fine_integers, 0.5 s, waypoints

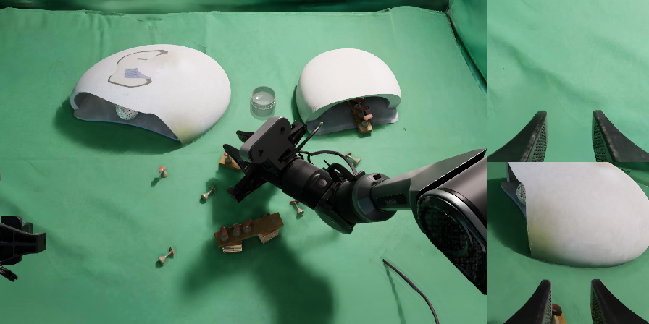R 395 -5 61, 66 67 -34, 73 -67 10, 26. L 208 282 153, 50 -1 -86, -2 -100 0, 30. Camera -1 -13 681, 50 0 -86, -1 -100 0
39487,-487,6088,-20717,-9985,-15124,2574,20838,28226,15311,30328,-281,8178,3029

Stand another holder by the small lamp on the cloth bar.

39420,-9704,5491,-26724,-13196,-10654,2970,20825,28221,15303,30343,-290,8149,2984
